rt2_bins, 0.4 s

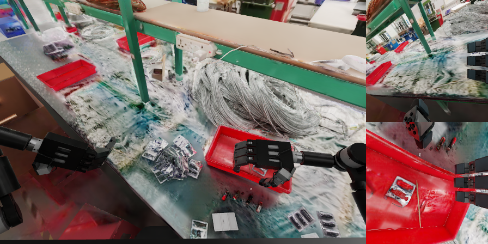R 386 -287 93, 9 -7 -99, -76 -65 -3, 81, tips -111 -52 139, -135 -144 138, -110 -163 137, -85 -182 130. L 464 420 197, 89 31 -35, 31 -95 -5, 114, tips -111 41 144, -161 174 130, -136 197 129, -109 215 122. Base. Camera 41 -2 768, 70 1 -72, 0 -100 -1

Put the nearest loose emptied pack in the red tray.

0 69 197 127 121 131 155 65 128 129 128 125 125 127 125 125 128 125 124 128 128 128 128 128 128 128 0 128 128 128 128 128 128 128 128 128 128 128 128 128 128 128
